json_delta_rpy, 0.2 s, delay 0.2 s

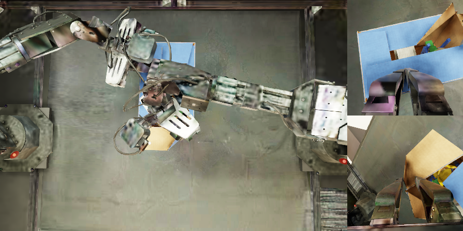R 10 -11 186, -46 -16 -87, 59 68 -43, 21. L 175 57 187, -15 -61 -78, -97 25 0, 0. Camera -11 -10 848, 10 1 -99, 1 -100 -1

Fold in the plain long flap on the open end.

{"right": {"position": {"x": 1.3, "y": 0.6, "z": 2.0}, "grip": 0.42}, "left": {"position": {"x": 0.0, "y": -0.6, "z": 2.4}, "rotation": {"roll": -0.1, "pitch": -0.1, "yaw": 0.0}}}
